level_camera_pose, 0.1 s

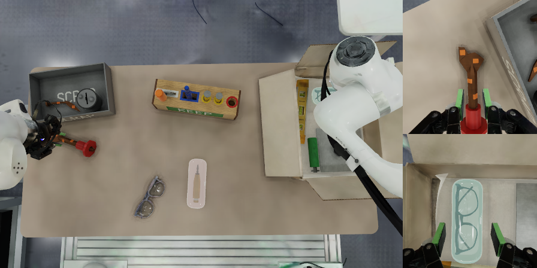R 445 819 231, 43 90 1, 3 0 -100, 69. L -477 843 81, -2 100 1, 31 0 95, 31. Camera 904, -1 99 11, 100 1 0
R611705308543590501503500400069 L381711270498600501531500595031

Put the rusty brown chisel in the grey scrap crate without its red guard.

L381712270498600501531500595030
